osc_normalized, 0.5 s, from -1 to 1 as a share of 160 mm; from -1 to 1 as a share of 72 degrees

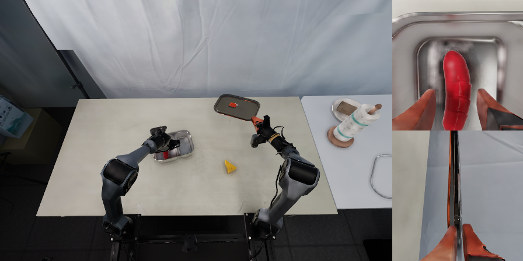R 460 -307 180, 87 46 -18, 17 7 98, 6. L 371 147 46, 23 9 -97, 26 -96 -3, 41. Camera -89 -26 1020, 50 0 -86, -1 -100 -1

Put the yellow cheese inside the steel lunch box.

[0.000, 0.000, 0.000, 0.000, 0.000, 0.000, 1.00, -0.120, -0.419, 0.318, -0.014, -0.017, -0.266, 0.08]
